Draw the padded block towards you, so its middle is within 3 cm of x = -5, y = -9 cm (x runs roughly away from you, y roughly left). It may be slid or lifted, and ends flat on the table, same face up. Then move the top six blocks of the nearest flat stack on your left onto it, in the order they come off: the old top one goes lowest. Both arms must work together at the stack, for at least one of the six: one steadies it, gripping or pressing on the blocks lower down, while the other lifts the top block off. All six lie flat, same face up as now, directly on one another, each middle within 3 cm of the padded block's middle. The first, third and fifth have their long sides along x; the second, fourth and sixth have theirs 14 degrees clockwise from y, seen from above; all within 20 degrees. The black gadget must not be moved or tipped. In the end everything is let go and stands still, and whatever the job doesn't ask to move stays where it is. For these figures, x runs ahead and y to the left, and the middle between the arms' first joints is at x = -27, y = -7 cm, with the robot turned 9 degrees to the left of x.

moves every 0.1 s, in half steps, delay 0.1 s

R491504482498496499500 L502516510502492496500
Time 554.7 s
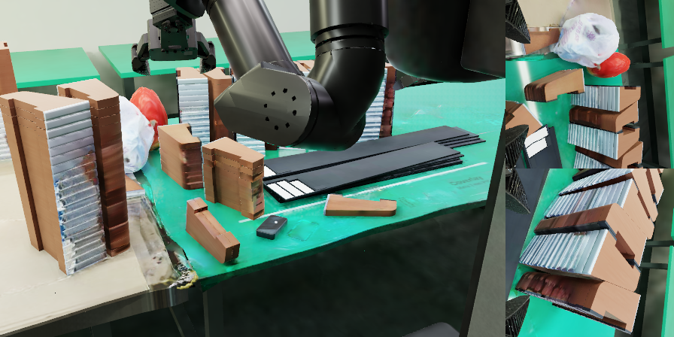C524 R601585580447558562575498566093e646545457 L461554486486559579599501516093e520543383

R484510465497492496500 L504530520504484493500
R475514446494488495500e543488481 L514544531505480489493
R473516438494486495500e554484482 L514548536505478489493
R472516435495486493500 L518552536506478487490e543504517
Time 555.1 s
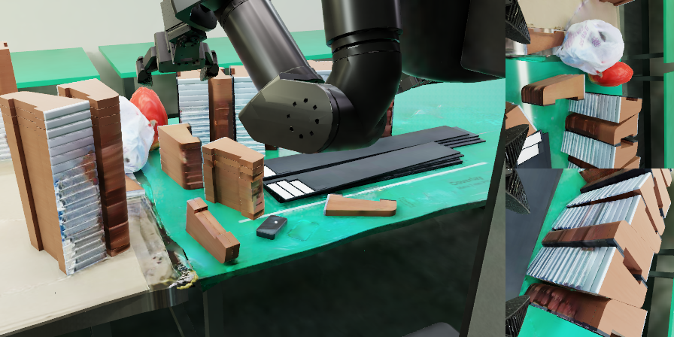C524 R598587573445561557572499570093e650544454 L461560490479558578596497528090e526544387

R471520432495486493500 L518550536506476487493e518496491
R469516436495486493500 L521552521497476488492
R472516435495486493500e539482488 L527552518491476487495
R469514436494484495495e545482491 L540540519484480483495
